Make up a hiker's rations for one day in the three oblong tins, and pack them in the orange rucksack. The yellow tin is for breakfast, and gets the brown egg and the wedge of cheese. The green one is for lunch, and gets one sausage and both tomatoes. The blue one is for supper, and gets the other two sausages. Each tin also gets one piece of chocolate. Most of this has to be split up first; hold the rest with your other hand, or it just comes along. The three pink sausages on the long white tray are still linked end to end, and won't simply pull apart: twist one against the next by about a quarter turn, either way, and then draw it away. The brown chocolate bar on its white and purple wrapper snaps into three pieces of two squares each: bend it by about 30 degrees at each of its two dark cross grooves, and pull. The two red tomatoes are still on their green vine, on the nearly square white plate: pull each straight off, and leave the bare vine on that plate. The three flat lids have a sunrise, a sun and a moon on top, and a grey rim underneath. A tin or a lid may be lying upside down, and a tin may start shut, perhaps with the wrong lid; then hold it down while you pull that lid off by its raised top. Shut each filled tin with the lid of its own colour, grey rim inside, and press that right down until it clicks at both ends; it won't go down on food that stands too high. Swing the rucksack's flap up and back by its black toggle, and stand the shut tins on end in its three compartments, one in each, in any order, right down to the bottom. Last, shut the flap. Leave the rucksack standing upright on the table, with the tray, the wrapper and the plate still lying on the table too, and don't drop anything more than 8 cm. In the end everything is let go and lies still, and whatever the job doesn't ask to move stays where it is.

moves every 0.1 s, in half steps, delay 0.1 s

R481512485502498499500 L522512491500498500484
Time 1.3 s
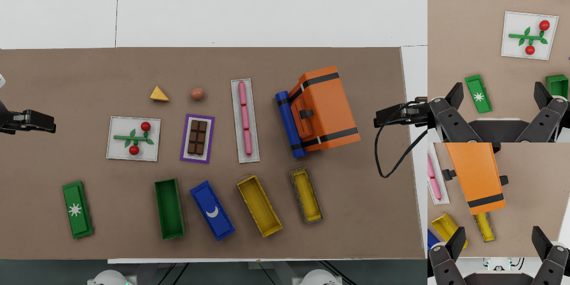C583 R602631276499600499600501501087e602580161 L399634274498600496600502503088e400580158

R462522472503496501500 L546524479497494499484
R444534455504494501500 L568538470497490499486
R433538442509492501500 L585542462497488499500
R429538430509492503500 L588542455499486498500
R448526437509496503500 L566528458501488497500
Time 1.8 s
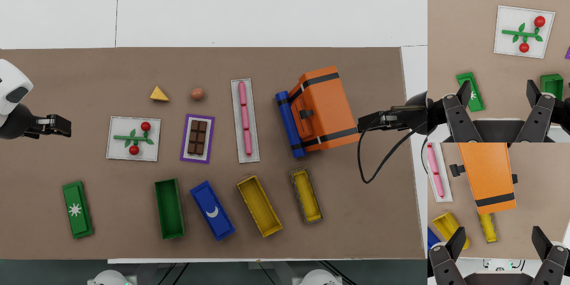C583 R595636274499600499600501506087e602579158 L408639272498600493600503506072e401579157

R449528434509496503500 L563526454501488496500
R448530435509496503500 L565528454501486496500
R438538432511494503500 L575534451501486496500
R447532441509496503500 L564528456501488496500
R444532438510494505500 L568530455501488496500
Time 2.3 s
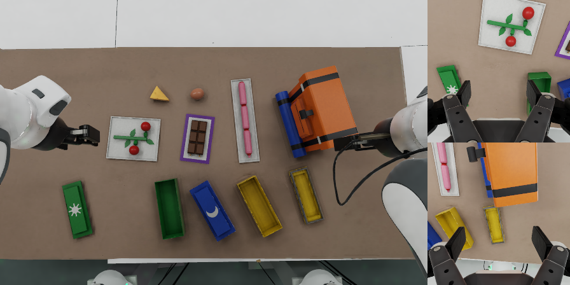C583 R584642265499600503599501511087e601577147 L420646266499600492599502512072e402579154

R444532436510494505500 L569530455499486496500
R437536434511494507500 L575536451499484496500
R447530441510496505500 L562528457501486497500
R447530439510496505500 L564530456501486497500
R444532438510496505500 L568530455501486496500
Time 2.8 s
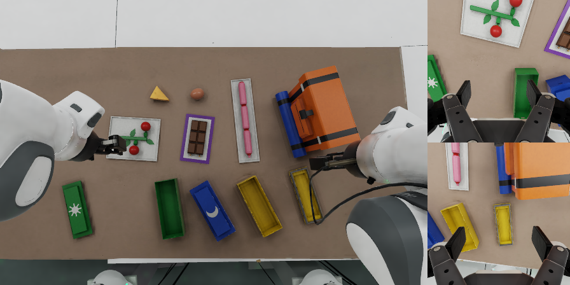C583 R573648257498600506599501517087e601577138 L433653261500599489598502518072e404578152

R437536436511494507500 L575534451499484496500
R449530445510496505500 L560528458499486496500
R448530443510496505500 L562530457499486496500
R446530442510496505500 L564532458501486496500
R440534437511494507500 L572538456499484496500
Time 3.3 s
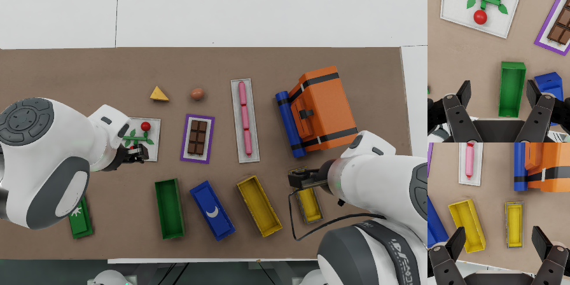C583 R563655250496599510597502522087e602577131 L445660255502599487597501524072e405578151

R451528444510496505500 L559530460499486496500
R453530444510496505500 L561532460499486496500
R450530443511496507500 L565536460499486496500
R442534439513494506500 L573542458499484496500
R454528448510496505500 L562534463499486496500
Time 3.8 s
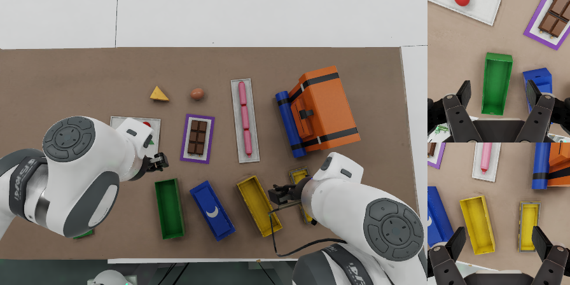C583 R552662242494599513596502528087e602578126 L457668249504599486595501531072e407578150

R453530446510496505500 L562538465499486496500
R451530446510496505500 L565542467497486497500
R444536442511494507500 L572550464497484497500
R455528451510496505500 L562542472497486497500
R454530450510496505500 L564546471497486497500
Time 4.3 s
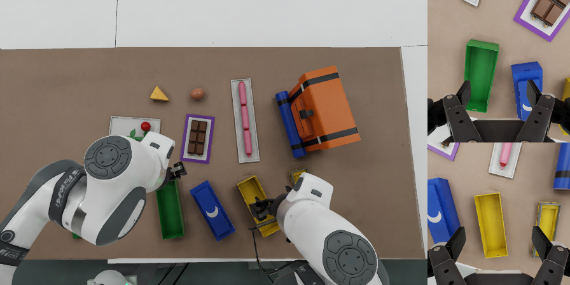C583 R541669234492598517594502533087e603578122 L468675243505599485593501537072e408579150

R454530450511496507500 L564550471496486495500
R447536446511494507500 L571556467494484496500
R459528452510496505500 L560546470494486496500
R457530453510496505500 L558550471495486497500
R454532454510496505500 L558556471497486497500
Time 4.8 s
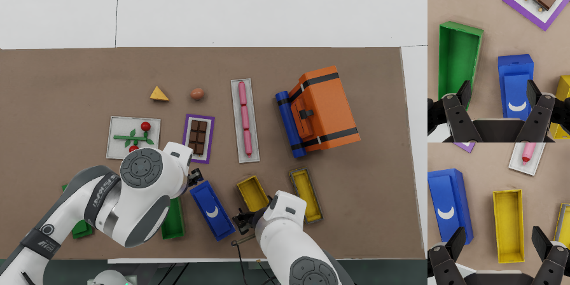C583 R530676226490597520592501539087e603578121 L479685238507598484590501543072e411580154

R444540451511494507500 L561564468497486497500
R457532459508496506500 L550552473497488497500
R454538460508496506500 L541546476497490497500
R450544463508494506500 L534542481497490497500
R440554463508494506500 L534542481497490497500
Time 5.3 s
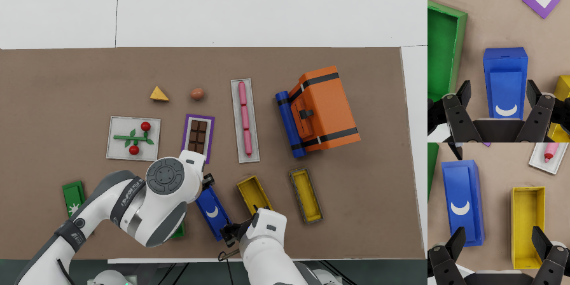C583 R521683219487596525590501544087e602579120 L487695233508598483588501547072e413581158

R452546469506496504500 L528534483497492497500
R452554475503496503500 L521520487497494497500
R457554482503496503500 L514508491499494496500
R458554486505496503500 L511500494499494498500
R463552489506496500500 L509498495
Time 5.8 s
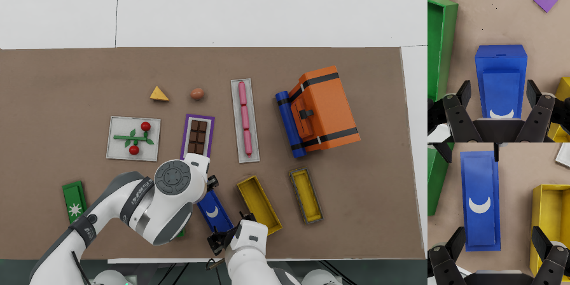C583 R511691212484595527588502548087e598578123 L490700232509598482587501548072e415582161

R473540496506498500500 L509498495
R480534502 L507498496
R485528507 L505498496
R488524508504500501500
R488522508
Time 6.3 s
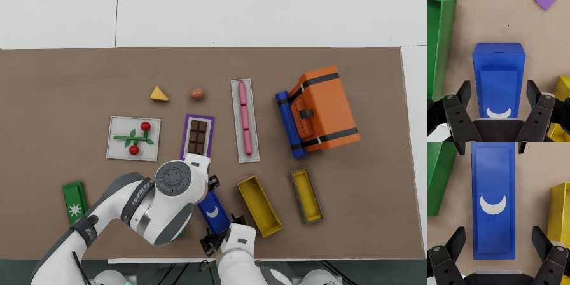C583 R506698210483594528587501549087e594578129 L491700231510598482586500550072e415582161

R488520508
R488518508504500501500
R485518507
R487516506
R490510507
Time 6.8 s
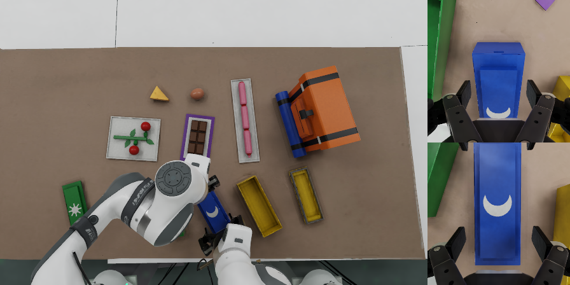C583 R505702209483594529587500550087e592578131 L491700231510598482586500551072e415582161

R492506509
R493502511
R494500513
R493500511
R494500508
